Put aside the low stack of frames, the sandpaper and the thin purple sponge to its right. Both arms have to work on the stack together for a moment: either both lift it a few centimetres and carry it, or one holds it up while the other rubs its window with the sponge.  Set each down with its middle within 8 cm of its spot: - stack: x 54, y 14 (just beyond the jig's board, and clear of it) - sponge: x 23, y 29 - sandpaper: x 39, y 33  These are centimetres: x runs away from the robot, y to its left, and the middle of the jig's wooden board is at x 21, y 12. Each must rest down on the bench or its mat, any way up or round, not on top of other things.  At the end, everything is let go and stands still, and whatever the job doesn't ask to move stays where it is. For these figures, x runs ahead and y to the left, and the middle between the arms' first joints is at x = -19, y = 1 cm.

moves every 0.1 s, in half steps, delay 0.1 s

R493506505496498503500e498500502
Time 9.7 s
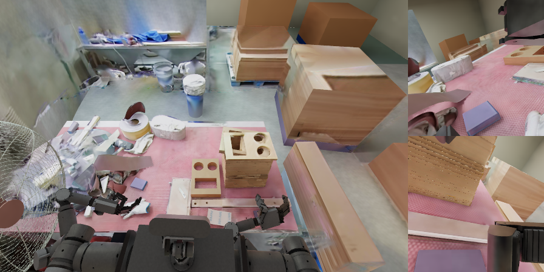C547 R596762365504537593404475514124e574762273 L382762371504538593600499495129e343747297

R469522522486492513500e488498512 L505502495
R434540540473482523500e479496520 L505502495
R396550554465468530500e470494527 L501502496
R358546559459456533500e465492532 L501502496
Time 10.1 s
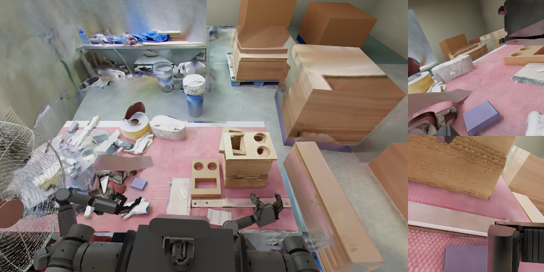C547 R584770372485553583407464506124e571761276 L382762371504538593600499496129e343747297

R325530554459446533500e462490539 L504502497
R303506544465438530500e460486541 L504502497
R296482529472432525500e462486537 L503502495
R307462513481432519500e463484533 L501502496
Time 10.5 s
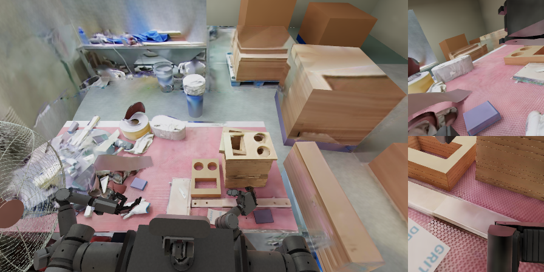C547 R549774380446565554418446483124e564759282 L382762371504538593600499496129e343747297

R334450500491440516500e469486530
R375450493496454511500e476488524 L504502497
R426466492499472506500e484492515 L504502497
R473484498500490502500e491496508 L504502497
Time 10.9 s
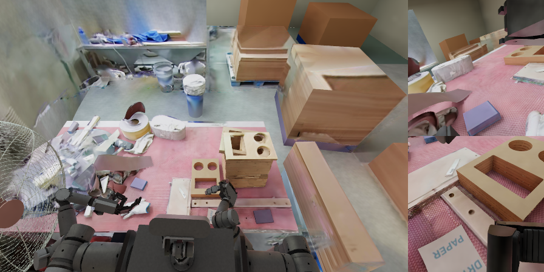C547 R517766380425562522435437458124e559757287 L382762371504538593600499496129e343747297

R496496501 L503502495
L501500496
hold
L504502497
L504502497
L504502497
L503502495
L501502496
L502502498
L504502497
L503502495
L501502496
hold
R493500505501496496500e501498508 L504502497
R471500521505480483500e509498527 L504500497
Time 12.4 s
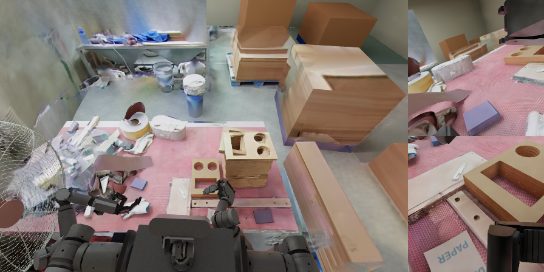C547 R515764380424562520437437456124e559756289 L382762371504538593600499496129e343747297

R450504539510460466500e521494553 L504500497
R440512555516446453500e533488574 L503502495
R443522569517440442500e540478591 L501502496
R459532578515440435500e542466602 L502502498
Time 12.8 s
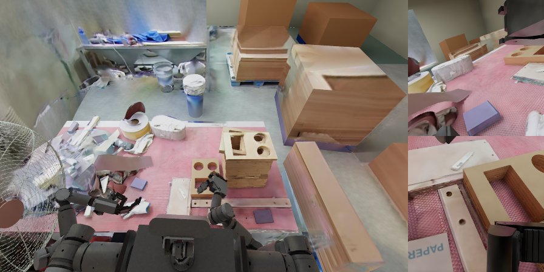C547 R503767390446584502442464427124e564753303 L382762371504538593600499496129e343747297

R485536588513446435500e546456602 L504502497
R514536595510454439500e545448598 L504502497
R535526596507462446500e543442586 L503502495
R543514586505472457500e536444571 L501502496
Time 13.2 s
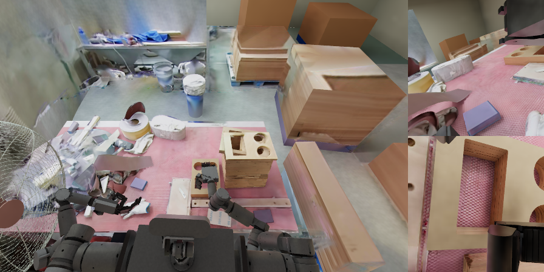C547 R505775410489599497462493408124e573744322 L382762371504538593600499496129e343747297

R542504570503482469500e527454552
R530500544501490482500e515470530 L504500497
R511498516501496494500e506488511 L504500497
L504502497
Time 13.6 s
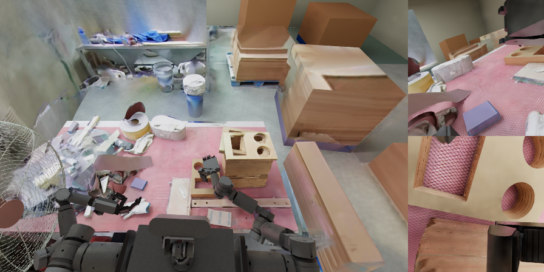C547 R511775420505600498470500405124e577737330 L382762371504538593600499496129e343747297

L503502495
L501502496
hold
L504502497
L504502497
L502502498
L501502496
L503500495
L504500497
L504502497
L504502497
L501502496
L506504499498500500500e500500500
L516514509492496503500e503500504
L530526519487492508500e506500509
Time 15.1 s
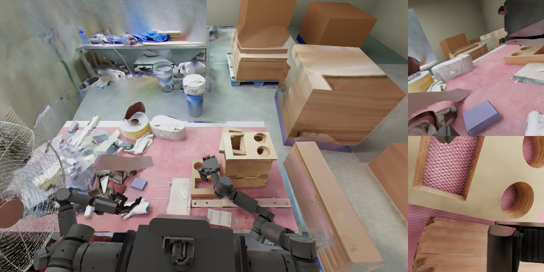C547 R511775420505600498470500405124e577737331 L382762371503539592600500497129e343747297

L541536527484488511500e508500513
L554542533482486511500e509498517
L565542536482482513500e509498519
L572540532482480515500e512496520
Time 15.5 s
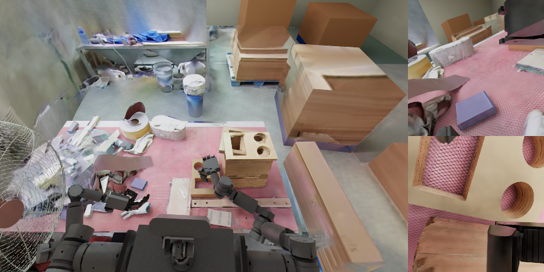C547 R511775420505600498470500405124e577737331 L391770378490551586599508507129e345746300

L582536529484480515500e510494523
L589526523488478512500e510492525
L594514514491478508500e508492523
L598506504496480503500e508490521
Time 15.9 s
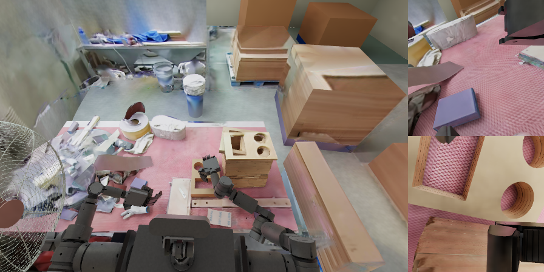C547 R511775420505600498470500405124e577737331 L411777384468559574595520525129e347744306

L598496493498482500500e506488521
L599486483499484494500e504486522
L596478478502488489500e501486520
L586478469500490488500e501488518
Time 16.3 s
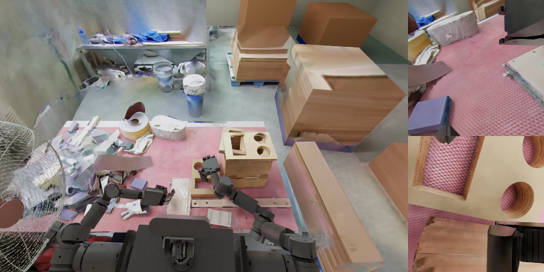C547 R511775420505600498470500405124e577737331 L429776382461561569592518536129e348742310

L575476465500492488500e501488516
L561476467502496487500e500490514
L546482472500500490500e500492510
L527490481e501496506
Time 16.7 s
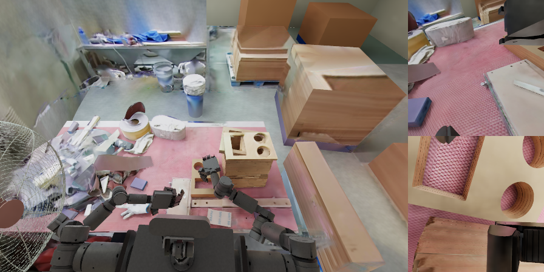C547 R511775420505600498470500405124e577737331 L443771376463564567591510541129e348740313

L512496490e502500502
L503500493
L501502496
L503502495
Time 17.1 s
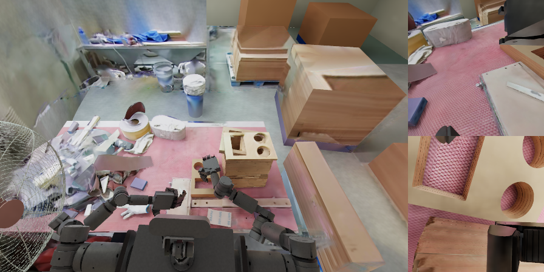C547 R511775420505600498470500405124e577737331 L445770375464565567591509541129e348740313

L503502493
L503502493
L501502496
L501502496
L503500495
L503500495
L501502496
L503502493
L503502493
L501500496
L505502495498498498500e502502498
L514504498492492491500e507508495
L525508502487484484500e513512494
L537512504482478477500e519516493
L548512506479474471500e527520491
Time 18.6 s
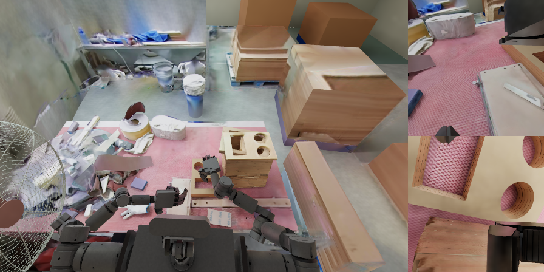C547 R511775420505600498470500405124e577737331 L449771376464572559587504549129e350741313

L552514505474468466500e531524489
L556516507469464461500e534526486
L560516506467464459500e538526485
L562516504466464457500e540526485
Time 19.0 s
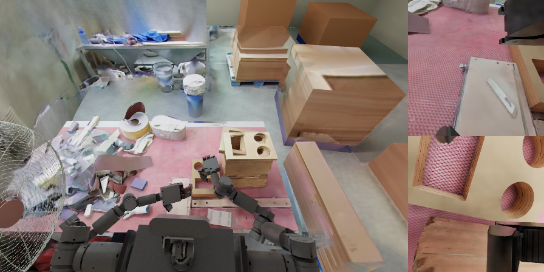C547 R511775420505600498470500405124e577737331 L459774379474591534572495570129e357746311

L559514502468464457500e542524483
L557512498470464456500e541522481
L553510499473468458500e539520481
L546508498475470462500e540518483
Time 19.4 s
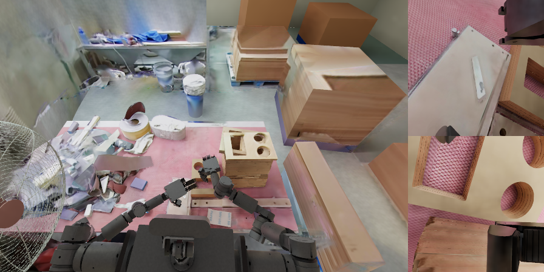C547 R511775420505600498470500405124e577737331 L471777380500600507548494588129e365751307

L540502497477472463500e541520477
L535502494482478469500e533514480
L528500495486484476500e526510487
L519500495491488483500e519506491
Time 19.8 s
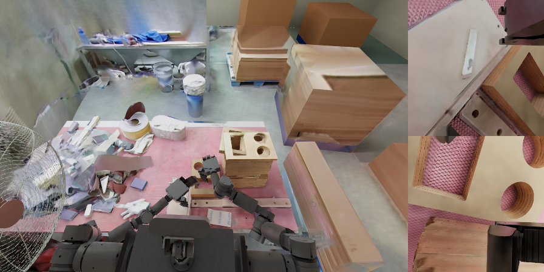C547 R511775420505600498470500405124e577737331 L479778380526596494528498596129e372754304

L513500494494492489500e511504494
L507500495e506502497
L505498495
L503498495
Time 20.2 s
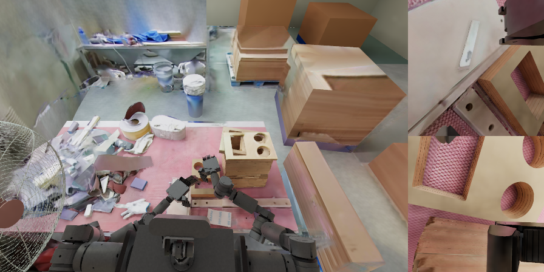C547 R511775420505600498470500405124e578737331 L480778380531595493524499597129e374754303

L503500495
L503500495
L503500495
L503500495
L503500493
L503500493
L503500495
L503500495
L503500495
L503500495
L503500495
R504498501500500500464 L513500504500502498460
R509494505500500500464 L520502511500502498460
R509492507500500498511 L523502514500500500489
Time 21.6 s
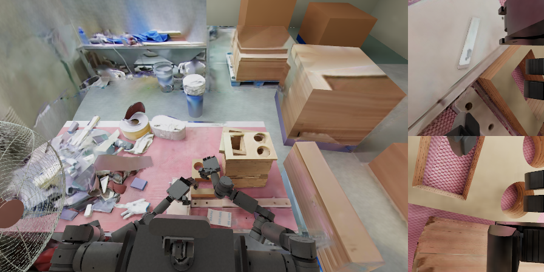C547 R511775420505600498470500405080e578737330 L481779381532595492524500597079e375754305

R509490507e494512487 L525502514500500500482
R509490505e493516483 L525502514
R506494501 L525502516
R509492505 L525502514
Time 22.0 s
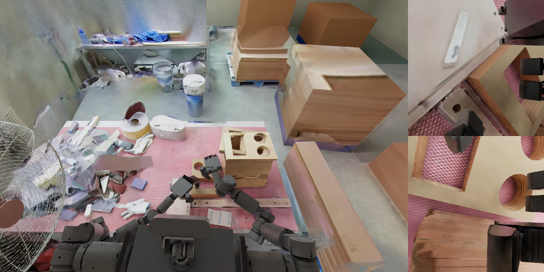C547 R514773421506600498470500405085e578738329 L486780385532595492523500597064e380753309

R507494505 L518500509
R502502502 L516506509
R502508500e492512487 L518512513
R502510500e491514485 L519512515
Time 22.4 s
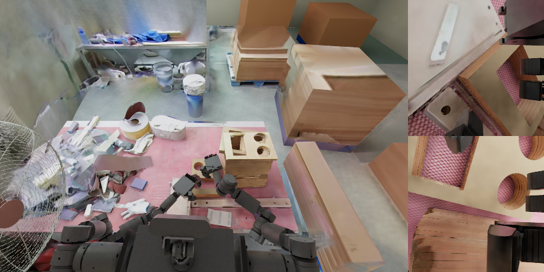C547 R515773421506600498470500405085e578738329 L489781388532594492523500597064e382751313

R500512498 L519510515
R502508500 L516510513
R504516501 L511516504
R504522499 L506524497
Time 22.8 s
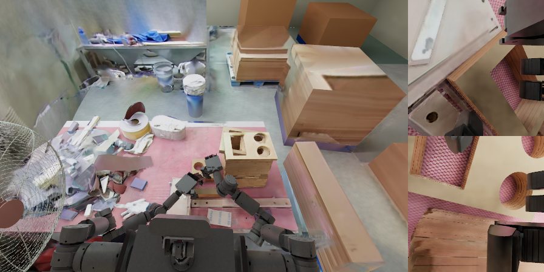C547 R515774421505600499470500405085e578740327 L491784392532594492523500597064e385749318

R504524499 L503528495
R504524499 L503528495
R504522499 L503524495
R502516500 L503516495
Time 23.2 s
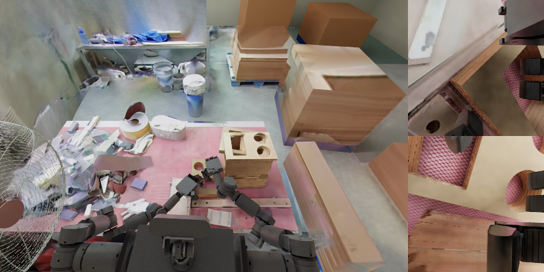C547 R516779421505600498470500405085e578741326 L492789392532594492523500597064e387748320

R500514500 L503510495500500500495
R500516500 L503510495500500500495
R500518500 L503510495
R500516500 L503508495e502490514
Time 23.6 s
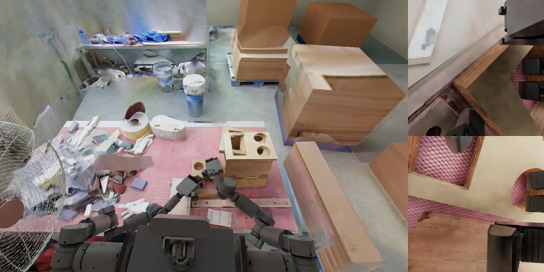C547 R516783421506600498470500405085e577742325 L492792392532595493523500597061e388747320

R500514500 L503506495e502490514
R500512500 L504502497
R500510500500500500494 L504504497498500500488
R500510500500500500494 L503504495498500500487
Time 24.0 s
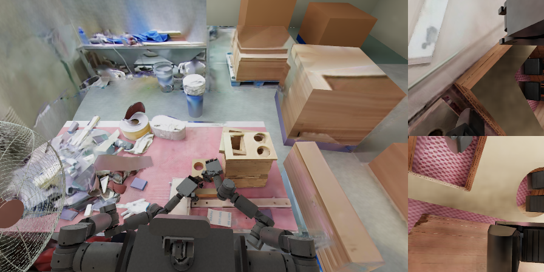C547 R516786421506600498470500405085e577743324 L492793392531595493523499597054e388746322

R500510500 L503504495500502500505
R500508500 L503504495
R500506500 L503502495
R498506500 L503502495
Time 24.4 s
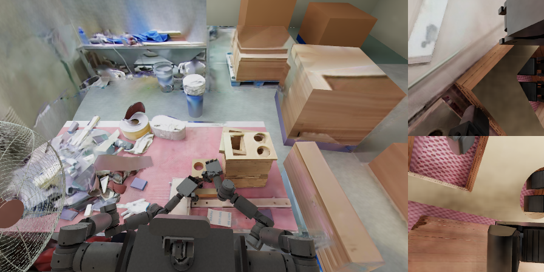C547 R516788421506600499470500405080e576743324 L492793392532595492523500597047e388746323

R498506500 L503504495e502492512
R500506500 L503502495e502490512
R500506500500500500493 L503500495
R500506500500500500493 L503502495
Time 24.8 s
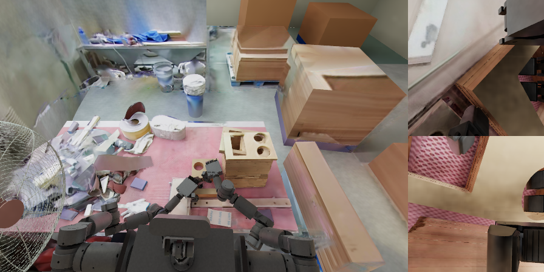C547 R516789422506600499470500405077e576743324 L492794392531595493523499597047e388745324

R500504500 L503502495
R500504498 L503502495
R500506498 L503502493
R500506500 L503500495
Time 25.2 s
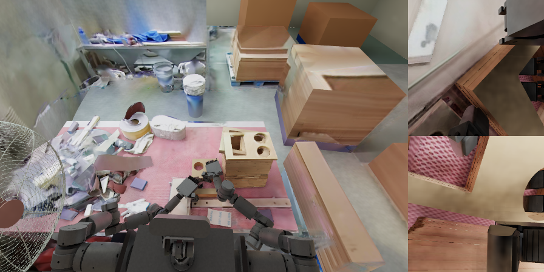C547 R516789422506600499470501405074e576743323 L492794392531595493523500597047e389745324

R498506500 L501500496
R498506498 L501502496
R500506498 L503502495e502492510
R500506500 L503502495e502492510
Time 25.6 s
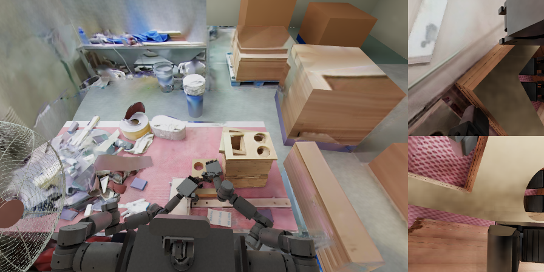C547 R516790422505600499470501405073e575743323 L492794392531595493523499597047e389744324

R500506500 L503498495
L503500495
L503502495
L503502495
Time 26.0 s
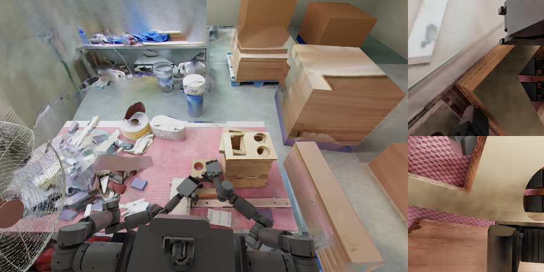C547 R516790422505600500470501405072e575743323 L492794392531595493523499597047e389743325

L503502495
L503500493
L503500493
L501502496
L503502495
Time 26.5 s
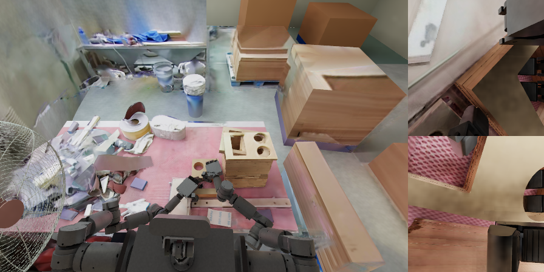C547 R516790423505600500470501405072e575743323 L492794392531595493523499597047e389743325

L503502495
L503500495
L503500495
L501502496
L501502496
L503500495
R500502498498500500460 L503500493498500500460
R500502498498500500460 L503502493498500500460
R500502498500500500460 L503502495500502498468
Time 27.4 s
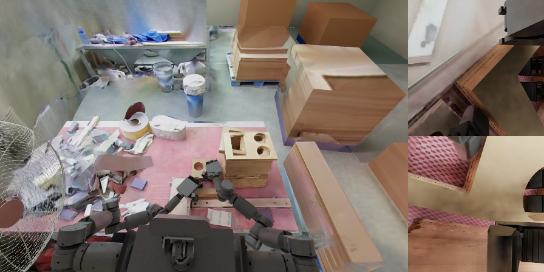C547 R516790423505600499470501405065e575743323 L492794392531595493523500597043e389744325

R500504498500500500460 L503500495500502498468
R500504498498500500460 L503500495500500500468
L503502495
L503502495
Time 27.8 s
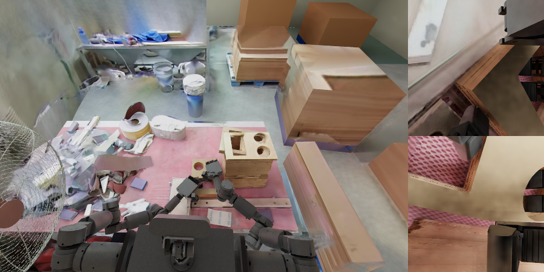C547 R516790423505600499470501405065e575743323 L492794392531595493523499597043e389744325

R500490498 L501490496
R500478498 L501476496
R497474496 L503474493
R500474498 L503472495
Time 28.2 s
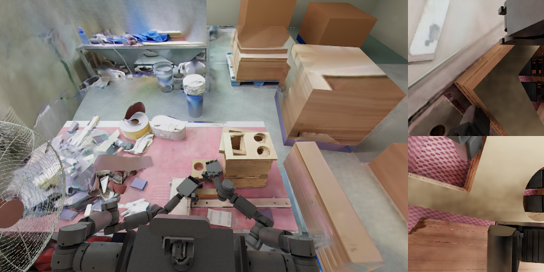C547 R516789421505600497469499405065e576743324 L492792391531595492524501597043e387744324

R500472500 L502470498
R498470502 L502470498
R498478500 L502478498
R492480499 L495482495
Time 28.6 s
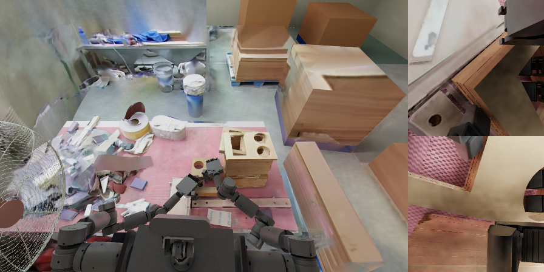C547 R516783421505600497469499405065e577742325 L492786391531595492523501597043e384745324

R487478498 L489478494
R484474499 L487476494
R483476497 L485476494
R486482498 L489482496
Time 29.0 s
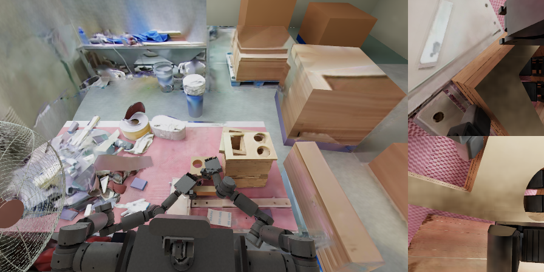C547 R514779421505600497469498405065e576741326 L489782391531595492523501597042e382745323

R494490499 L497492494
L501498496
L504500497
L504500497
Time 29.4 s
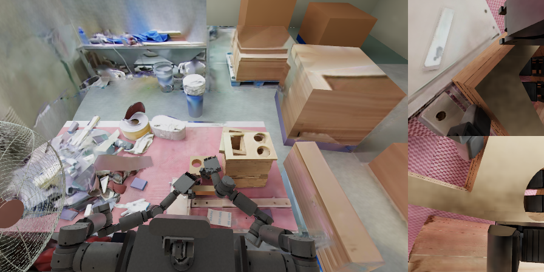C547 R513778420505600497469498405065e575740327 L488780390531595492523501597042e380746322

L501498496
L501498496
hold
hold
